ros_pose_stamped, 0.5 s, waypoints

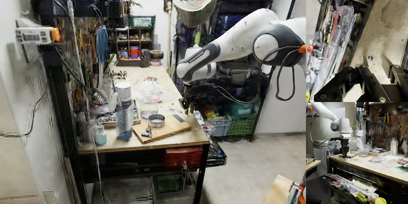R 615 -200 31, -1 0 -100, 29 96 0, 32. Camera 74 631 564, 63 -64 -44, -71 -70 1
pose: {position: {x: 0.6146, y: -0.1999, z: 0.0312}, orientation: {x: -0.149, y: -0.989, z: 0.002, w: 0.005}}
gripper: {position: 0.0323}

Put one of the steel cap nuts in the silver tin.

pose: {position: {x: 0.6152, y: -0.2031, z: 0.0067}, orientation: {x: -0.155, y: -0.988, z: 0.003, w: 0.004}}
gripper: {position: 0.0319}
